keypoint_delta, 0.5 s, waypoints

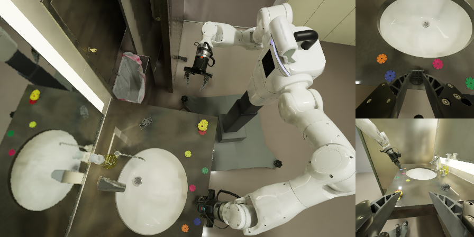R 82 929 464, -26 26 -93, -96 0 27, 58. L 102 1022 -84, -42 90 6, 11 -1 99, 29. Camera 1071, 0 95 31, 100 0 0

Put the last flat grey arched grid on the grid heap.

R500500500504500499495500501 L457497683509501511497501523
